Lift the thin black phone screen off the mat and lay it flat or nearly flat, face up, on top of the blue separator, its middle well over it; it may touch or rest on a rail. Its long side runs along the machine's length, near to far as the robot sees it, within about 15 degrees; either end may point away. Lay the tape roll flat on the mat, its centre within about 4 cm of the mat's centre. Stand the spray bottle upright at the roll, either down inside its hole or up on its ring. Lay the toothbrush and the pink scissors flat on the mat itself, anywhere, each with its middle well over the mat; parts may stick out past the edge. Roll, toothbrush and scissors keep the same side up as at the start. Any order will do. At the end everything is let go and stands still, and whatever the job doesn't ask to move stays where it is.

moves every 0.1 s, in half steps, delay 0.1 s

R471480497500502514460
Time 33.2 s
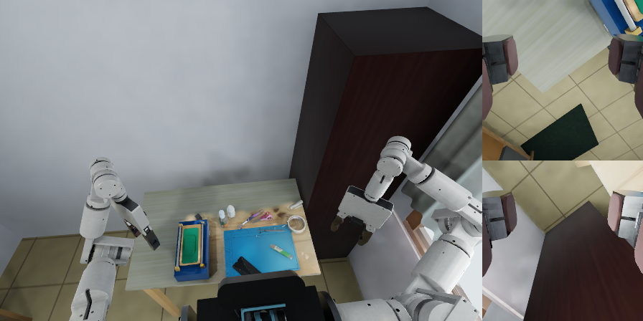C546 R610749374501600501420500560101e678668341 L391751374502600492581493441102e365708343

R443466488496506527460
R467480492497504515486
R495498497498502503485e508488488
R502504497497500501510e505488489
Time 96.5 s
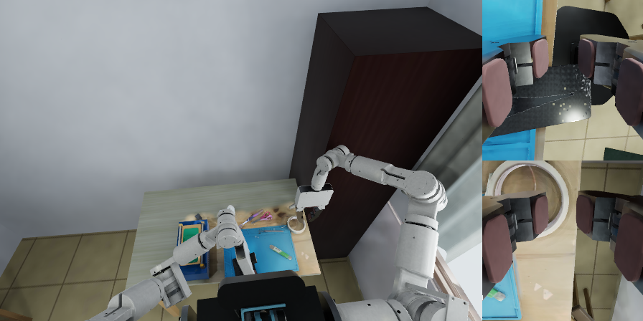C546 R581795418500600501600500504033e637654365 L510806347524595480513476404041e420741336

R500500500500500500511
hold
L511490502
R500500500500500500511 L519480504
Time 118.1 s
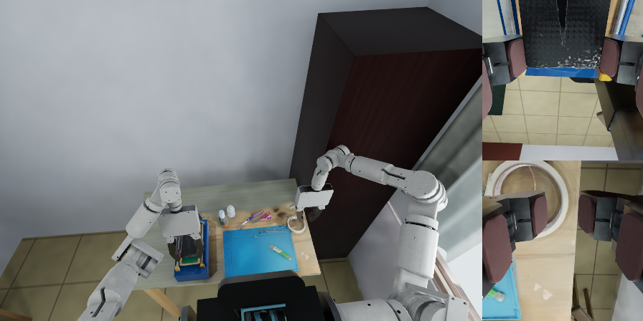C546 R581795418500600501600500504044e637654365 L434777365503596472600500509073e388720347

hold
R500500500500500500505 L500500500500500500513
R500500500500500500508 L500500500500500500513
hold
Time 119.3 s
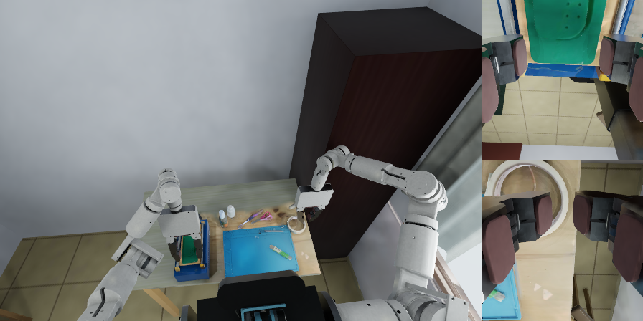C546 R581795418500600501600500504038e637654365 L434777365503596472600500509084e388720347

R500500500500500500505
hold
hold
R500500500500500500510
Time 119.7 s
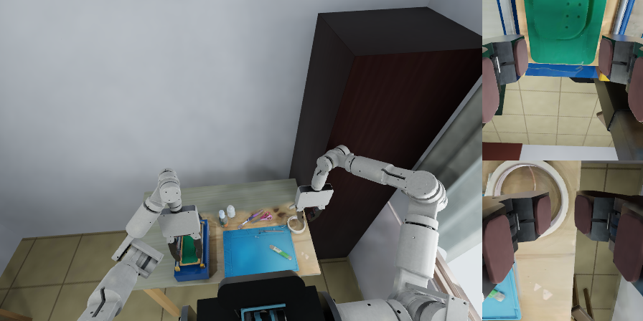C546 R581795418500600501600500504040e637654365 L434777365503596472600500509083e388720347

hold
hold
R500500500500500500510
hold
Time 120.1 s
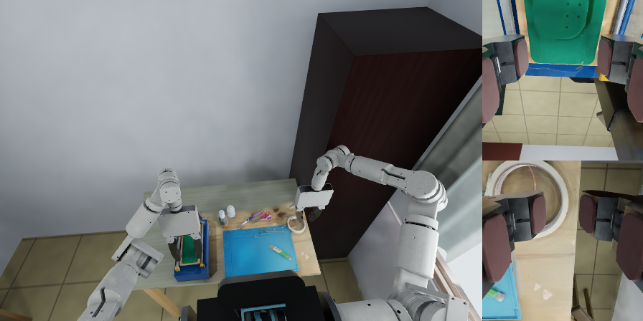C546 R581795418500600501600500504045e637654365 L434777365503596472600500509083e388720347

hold
R500500500500500500506
hold
hold
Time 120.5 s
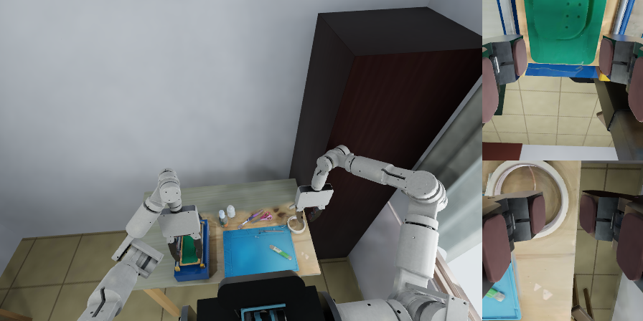C546 R581795418500600501600500504041e637654365 L434777365503596472600500509084e388720347

hold
R500500500500500500508
hold
hold
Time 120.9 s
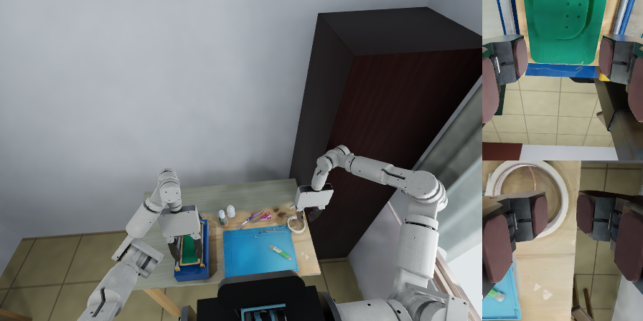C546 R581795418500600501600500504037e637654365 L434777365503596472600500509083e388720347

R500500500500500500511
hold
hold
R500500500500500500510
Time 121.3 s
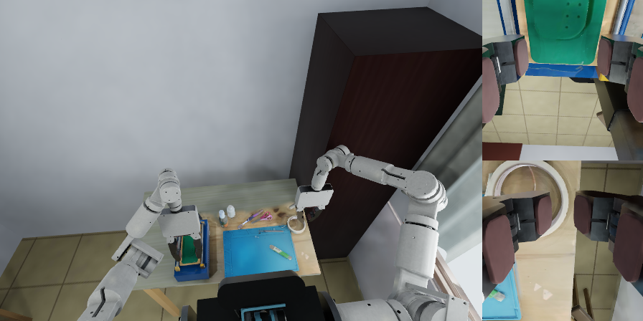C546 R581795418500600501600500504039e637654365 L434777365503596472600500509083e388720347

hold
hold
R500500500500500500507
hold
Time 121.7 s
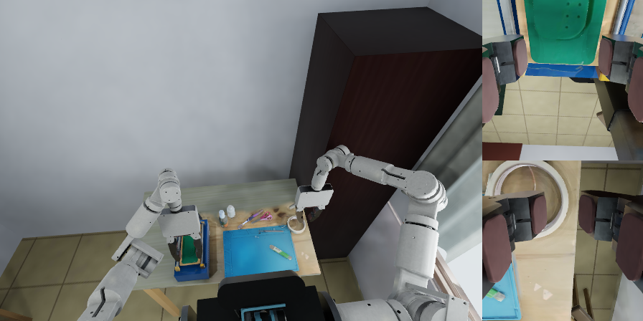C546 R581795418500600501600500504044e637654365 L434777365503596472600500509084e388720347

hold
hold
R500500500500500500509
hold
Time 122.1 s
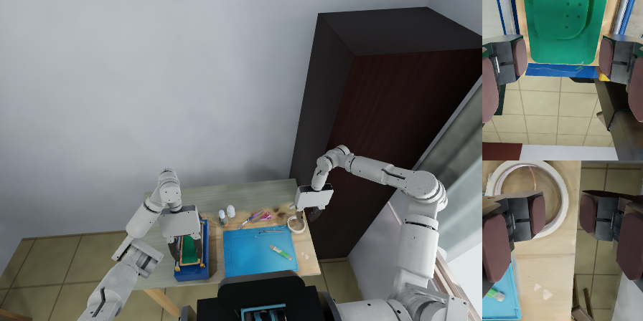C546 R581795418500600501600500504043e637654365 L434777365503596472600500509084e388720347

hold
R500500500500500500511
hold
L501500498500500500507
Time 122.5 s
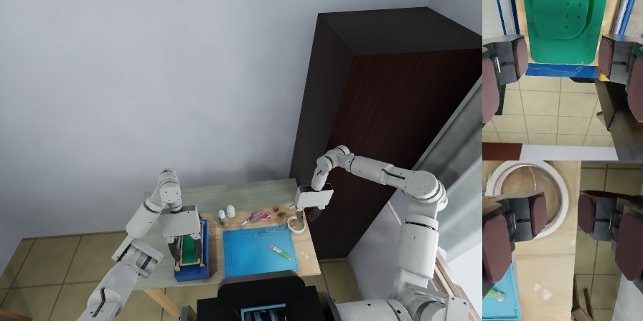C546 R581795418500600501600500504037e637654365 L434777365503596472600500509083e388720347

R500500500500500500509 L501498498500500500510
R500500500500500500505 L500482500
L500466500
R500500500500500500505 L502450501e494460515
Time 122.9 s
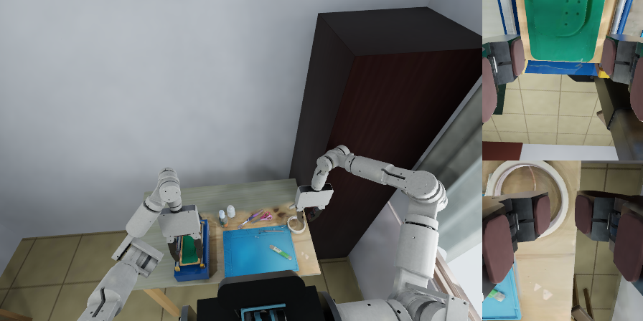C546 R581795418500600501600500504038e637654365 L434775365503596472600500509090e388718348

R500500500500500500506 L502440501e495450518
L498430503500500500469
L499420502500500500469
R500500500500500500510 L501452503
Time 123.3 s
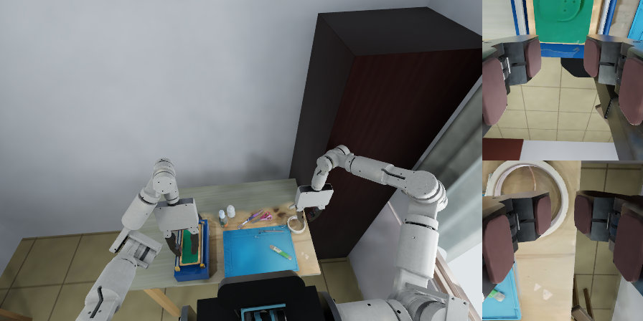C546 R581795418500600501600500504039e637654365 L434761365503596472600500509057e389710351

L502486501
hold
R500500500500500500511
hold
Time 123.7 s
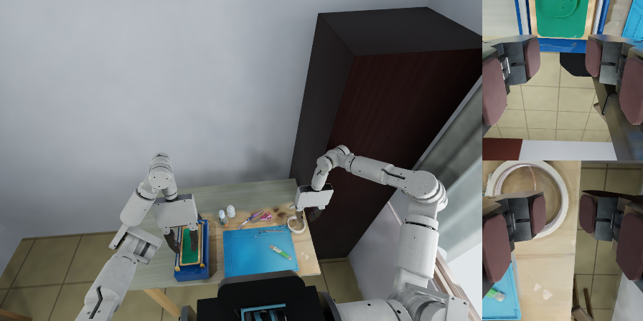C546 R581795418500600501600500504044e637654365 L435757366503596472600499509059e389706353

hold
R500500500500500500507
hold
hold
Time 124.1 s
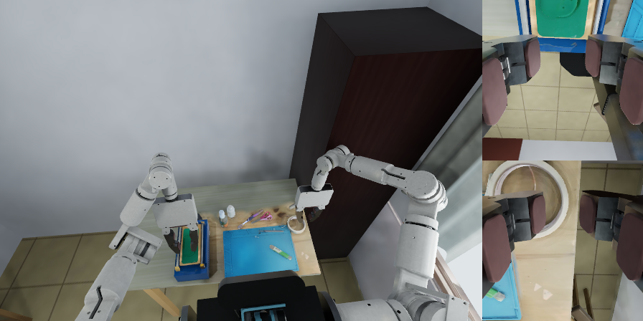C546 R581795418500600501600500504040e637654365 L435757366503596472600499509059e389706353

R500500500500500500505
R500500500500500500507
hold
hold
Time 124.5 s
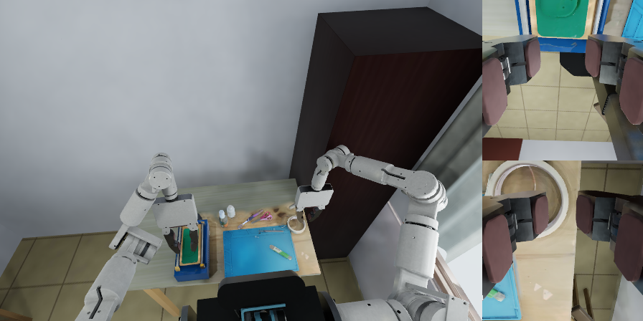C546 R581795418500600501600500504035e637654365 L435757366503596472600499509059e389706353

R500500500500500500513
hold
hold
R500500500498500499508
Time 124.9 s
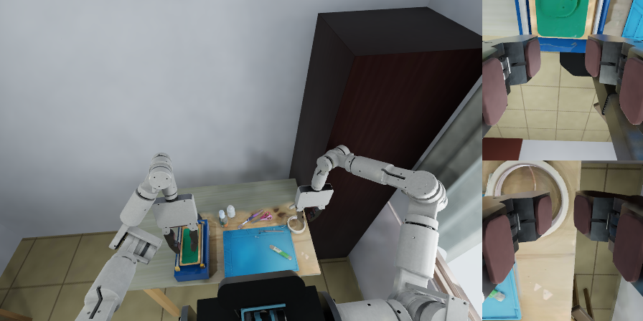C546 R581795418500600501600500504044e637654365 L435757366503596472600499509060e389706353

R500500500
hold
R500500500500500500506
R500500500500500500507
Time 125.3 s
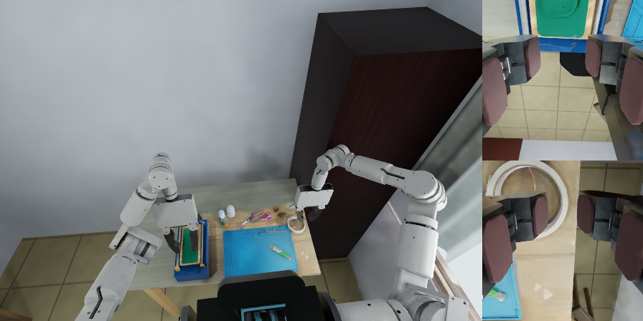C546 R581794418500600500600500503042e637654365 L435757366503596472600499509058e389706353

hold
hold
R500500500500500500512
hold
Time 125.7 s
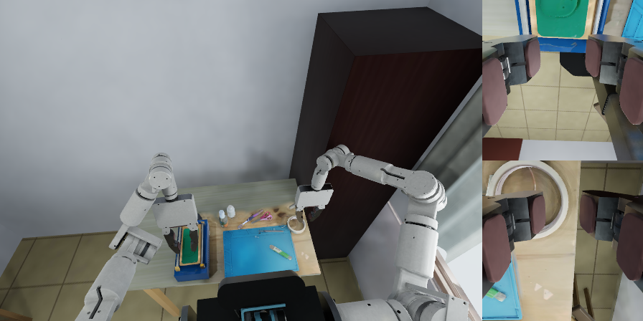C546 R581794418500600500600500503042e637654365 L435757366503596472600499509058e389706353

hold
R500500500500500500509
hold
hold
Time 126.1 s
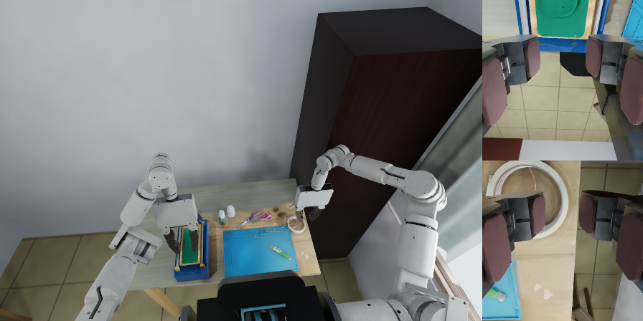C546 R581794418500600500600500503039e637654365 L435757366503596472600499509058e389706353

R500500500500500500507
hold
hold
R500500500500500500505
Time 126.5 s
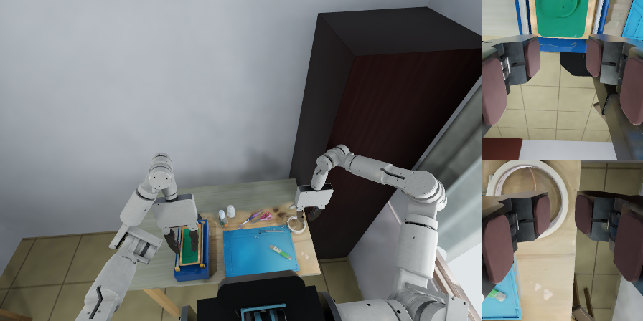C546 R581794418500600500600500503037e637654365 L435757366503596472600499509057e389706353

R500500500500500500508
hold
hold
R500500500500500500510
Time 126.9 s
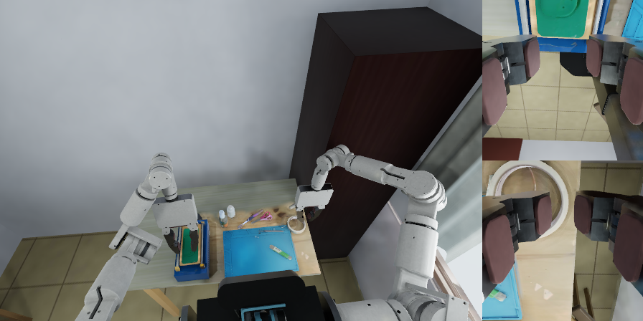C546 R581794418500600500600500503039e637654365 L435757365503596472600499509058e389706353

hold
hold
R500500500500500500505
R500500500500500500508
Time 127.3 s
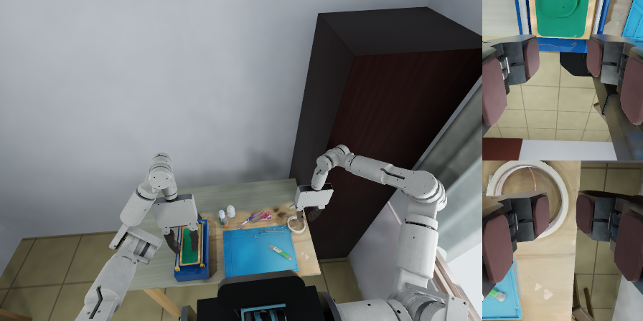C546 R581794418500600500600500503041e637654365 L435757365503596472600499509058e389706353

hold
hold
R500500500500500500511
hold
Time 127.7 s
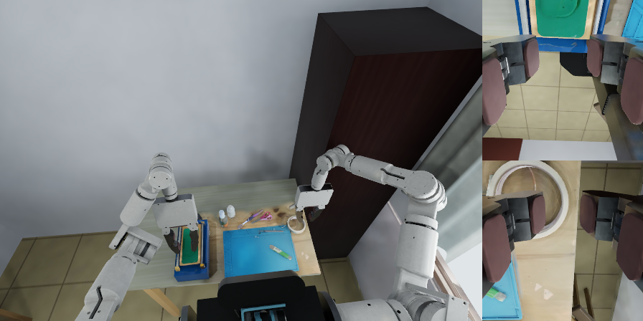C546 R581794418500600500600500503044e637654365 L435757365503596472600499509059e389706353

hold
R500500500500500500509
hold
hold
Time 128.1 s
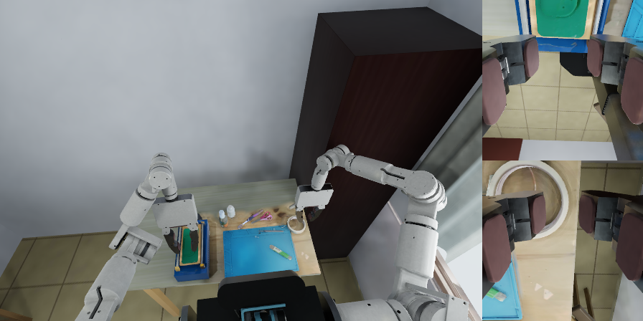C546 R581794418500600500600500503039e637654365 L435757365503596472600499509059e389706353

R500500500500500500506
R502500501500500500507
hold
hold
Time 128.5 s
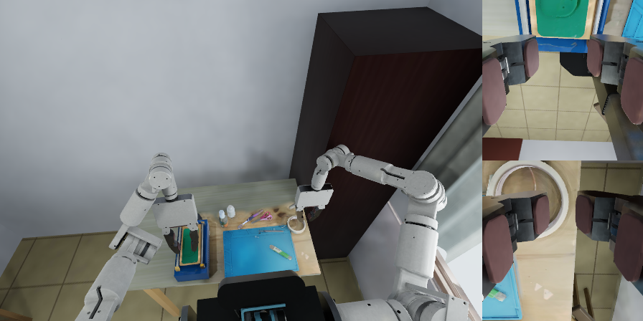C546 R581794418500600500600500503035e637654365 L435757365503596472600499509058e389706353

R500500500500500500509
hold
hold
R500500500500500500509
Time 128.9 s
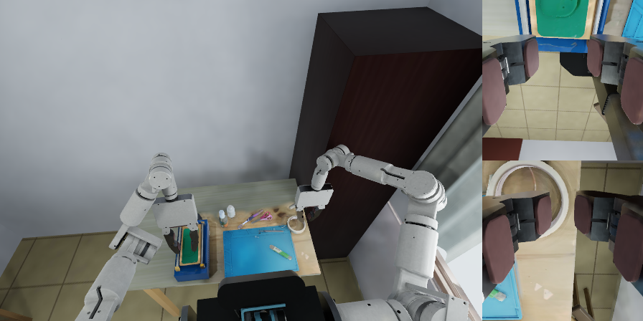C546 R581794418500600500600500503039e637654365 L435757365503596472600499509060e389706353

hold
hold
R500500500500500500507 L523480520507512500481
R500500500500500500506 L545460540514524500479
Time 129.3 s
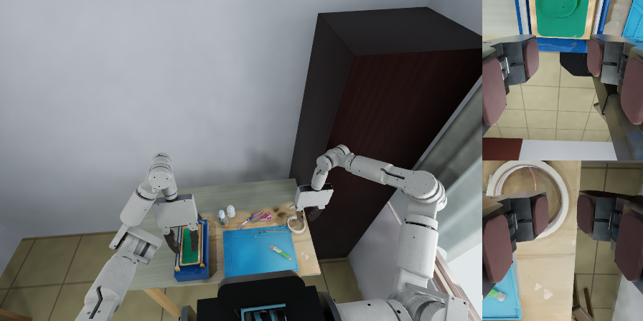C546 R581794418500600500600500503042e637654365 L435756366503596473600499508050e390705353

L531474526509514501500
R500500500500500500505 L510492507502502501505
R500500500500500500511
hold
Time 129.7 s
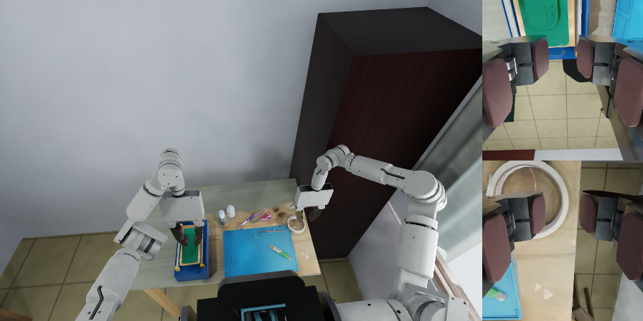C546 R581794418500600500600500503042e637654365 L441752370501597478600499499038e395700355

hold
R500500500500500500512
hold
hold
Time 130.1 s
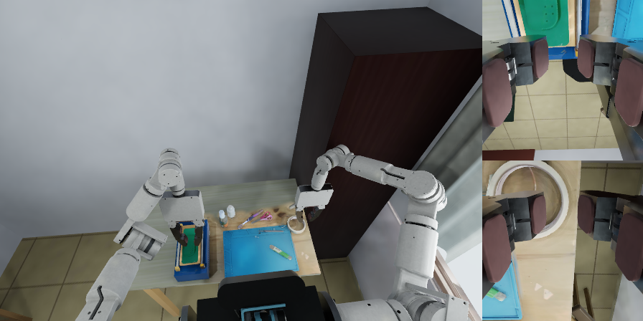C546 R581794418500600500600500503038e637654365 L441752370501597478600499499039e395700355

R500500500500500500507
hold
hold
hold
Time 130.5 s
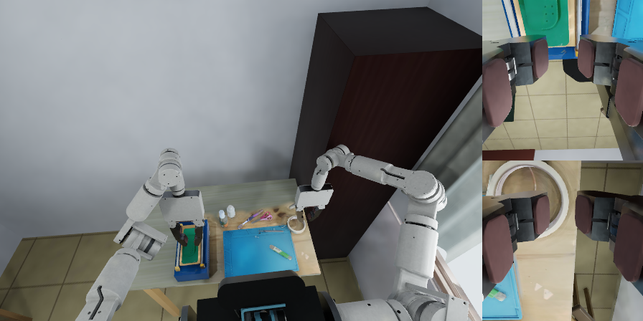C546 R581794418500600500600500503036e637654365 L441752370501597478600499499040e395700355

R500500500500500500510
hold
hold
R500500500500500500511
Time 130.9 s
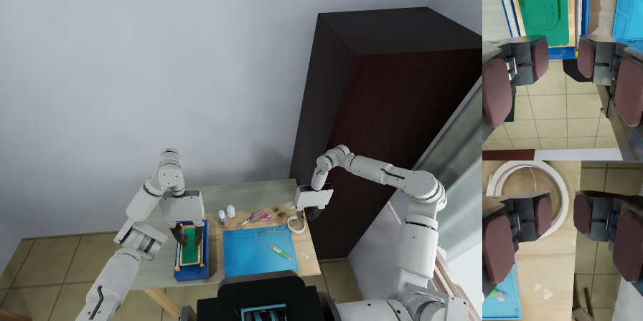C546 R581794418500600500600500503039e637654365 L441752370501597478600499499040e395700355

hold
hold
R500500500500500500508
hold
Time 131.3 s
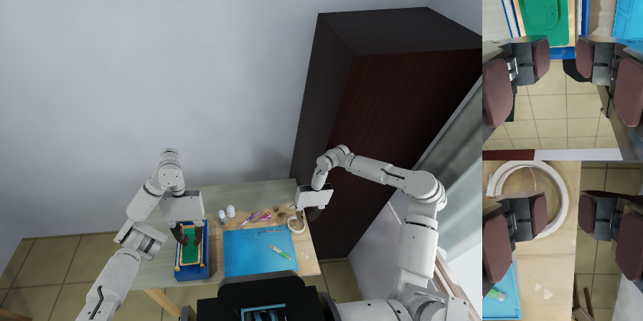C546 R581794418500600500600500503044e637654365 L441752370501597478600499499039e395700355

hold
R500500500500500500505
R500500500500500500508
hold
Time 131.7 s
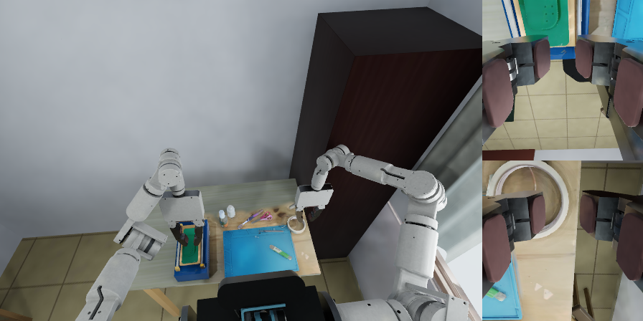C546 R581794418500600500600500503042e637654365 L441752370501597478600499499037e395700355

hold
R500500500500500500510
L505504503501502498500e500502500
L523512509501506496500e504504501
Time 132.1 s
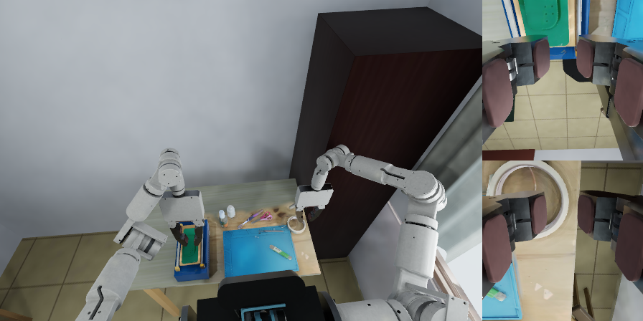C546 R581794418500600500600500503037e637654365 L441752370500598478600499499037e396700355

R500500500500500500508 L545522516501510491500e512504501
L567534526502514487500e517508500
L579546537505518486500e523510501
R500500500500500500505 L589554546507520486500e529510500
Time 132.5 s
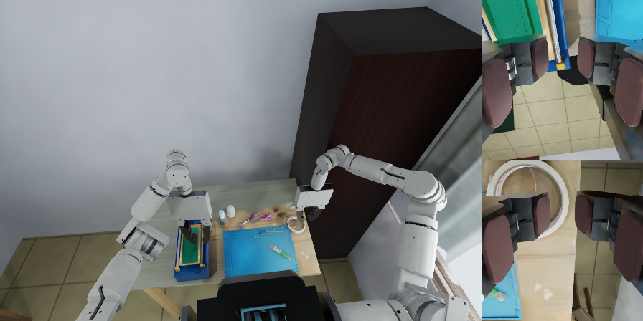C546 R581794418500600500600500503037e637654365 L452758375506598480599492490039e398701355

R500502500500500500508 L594562557510524485500e532512500
L598568566515528486500e533512498
L595572574519530486500e536514498
R500500500500500500511 L590572581522532489500e536514498
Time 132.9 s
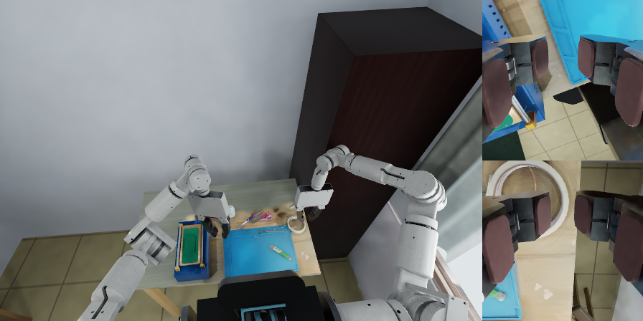C546 R581794418500600500600500503040e637654365 L473771390514598488593483469040e405703355

L582572585524534492500e537512496
L574568584525536495500e537512496
R500500500500500500509 L566562581527534496500e532512495
L556552577527532499500e528512495
